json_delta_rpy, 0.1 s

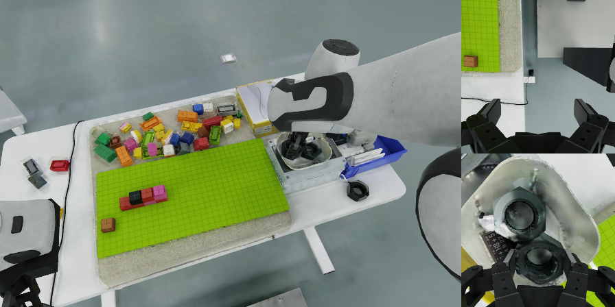R 568 -302 141, 4 8 -100, -79 61 2, 52. L 325 254 303, -3 -1 -100, -100 -2 3, 85. Camera 150 0 809, 54 -15 -82, -27 -96 0

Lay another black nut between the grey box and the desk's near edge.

{"right": {"position": {"x": -0.1, "y": -0.1, "z": 5.9}, "grip": 0.14}}
